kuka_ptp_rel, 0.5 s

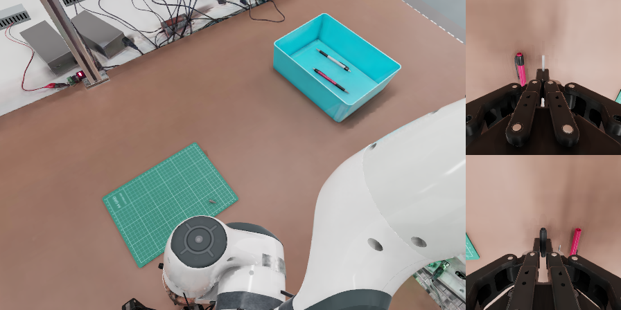R joints 67 32 1 -119 18 163 142, 239 69 41, -2 25 -97, -100 0 2, 9. L joints -49 13 -16 -152 -56 175 -99, 219 135 41, -1 -26 -97, 100 0 -1, 2. Camera 153 -4 764, 39 -26 -88, -55 -84 0

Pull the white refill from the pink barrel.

R: PTP_REL {A1 0.22, A2 1.19, A3 -0.06, A4 1.20, A5 0.03, A6 0.01, A7 0.16}
R: GRIP(0.2)
L: PTP_REL {A1 0.02, A2 1.60, A3 -0.41, A4 1.13, A5 -0.41, A6 0.72, A7 0.28}
L: GRIP(0.0)
